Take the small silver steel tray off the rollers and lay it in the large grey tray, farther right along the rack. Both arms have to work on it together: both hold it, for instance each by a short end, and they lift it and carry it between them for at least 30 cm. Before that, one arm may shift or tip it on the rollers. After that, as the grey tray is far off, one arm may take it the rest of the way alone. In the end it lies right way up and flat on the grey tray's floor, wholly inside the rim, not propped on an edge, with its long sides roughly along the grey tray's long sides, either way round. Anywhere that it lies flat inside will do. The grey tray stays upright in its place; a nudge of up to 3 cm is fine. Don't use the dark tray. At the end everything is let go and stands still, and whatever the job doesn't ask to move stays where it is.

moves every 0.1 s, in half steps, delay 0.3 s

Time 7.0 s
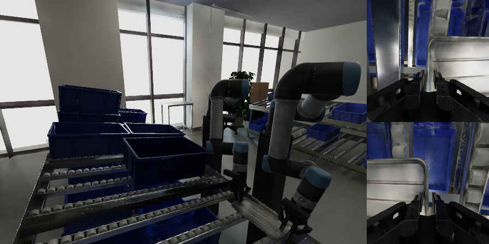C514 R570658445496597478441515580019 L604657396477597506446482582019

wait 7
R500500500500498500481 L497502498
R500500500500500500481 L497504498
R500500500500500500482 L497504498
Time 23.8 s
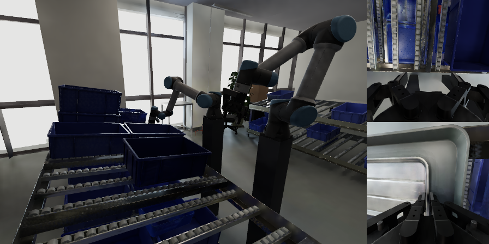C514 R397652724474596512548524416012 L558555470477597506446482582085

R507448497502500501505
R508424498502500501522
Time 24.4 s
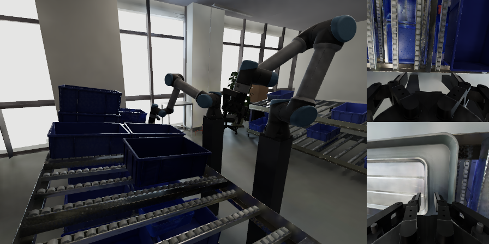C514 R399643722474596512549523416033 L558555470477597506446482582085

R501416505502502501528
R499432506502500501522
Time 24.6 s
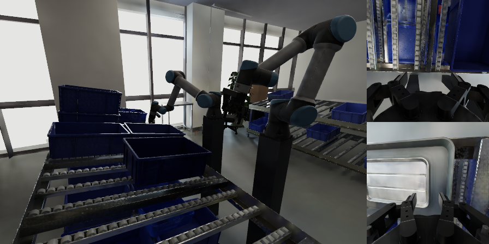C514 R400635721474596512549524416050 L558555470477597506446482582085

R499444506502500501511
R499462506
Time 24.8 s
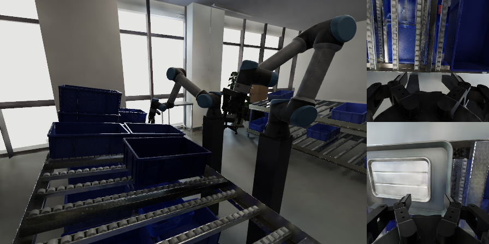C514 R401626721474596512548524416074 L558555470477597506446482582085

R499470506
R499482506
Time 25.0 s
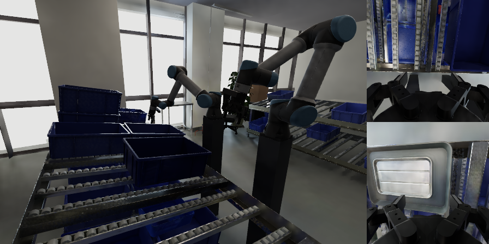C514 R401621721474596512549524416085 L558555470477597506446482582085

R500486504
R500490504
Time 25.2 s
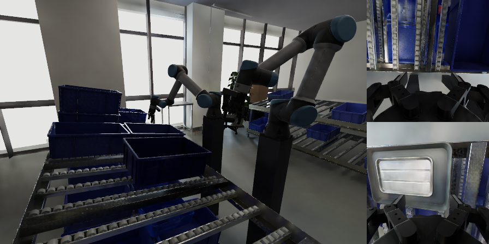C514 R401619721474596512549524416085 L558555470477597506446482582085

R499490506
R499490506
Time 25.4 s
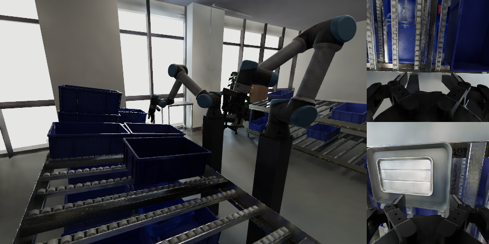C514 R401619721474596512549524416085 L558555470477597506446482582085

R499490506
R499490506
R496490507
R496490507
R497492505
R499494506
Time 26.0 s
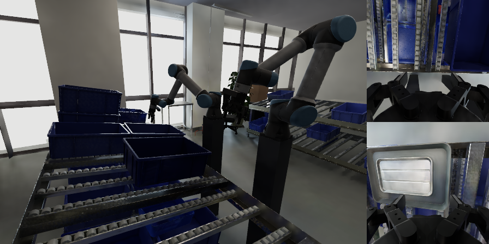C514 R401618721474596512549524416085 L558555470477597506446482582085

R499494506
R498496503
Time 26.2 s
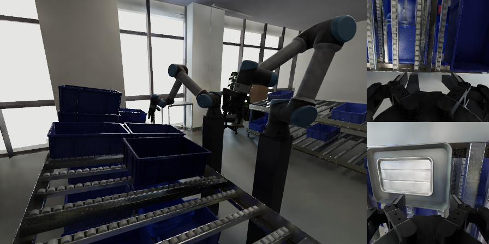C514 R401618721474596512548524416085 L558555470477597506446482582085

R498496503
R498496503
R498496503
R498496503
R498496503
R498496503
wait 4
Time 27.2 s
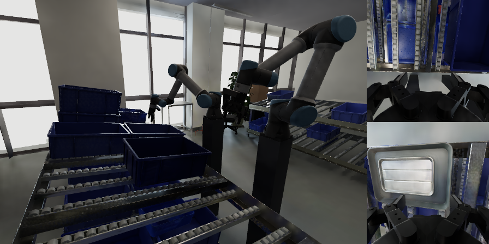C514 R401618722474596513548524416085 L558555470477597506446482582085

hold
hold
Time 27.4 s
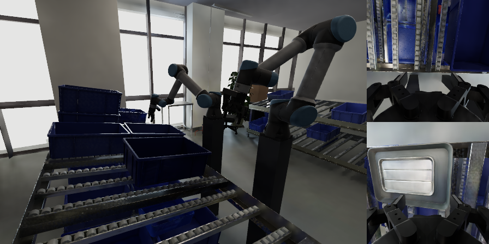C514 R401618722474596513548524416085 L558555470477597506446482582085

hold
hold
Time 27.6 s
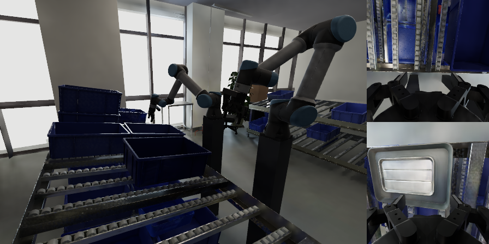C514 R401617722474596513548524416085 L558555470477597506446482582085

hold
hold
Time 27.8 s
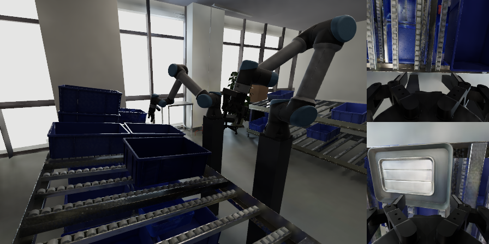C514 R401617722474596513548524416085 L558555470477597506446482582085

hold
hold
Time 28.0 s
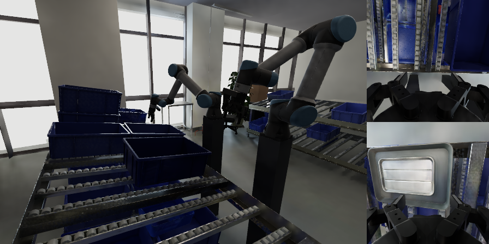C514 R401617722474596513548524416085 L558555470477597506446482582085

hold
hold
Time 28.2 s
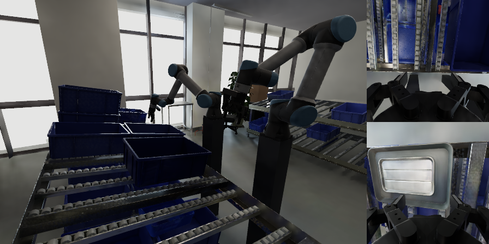C514 R401617722474596513548524416085 L558555470477597506446482582085

done
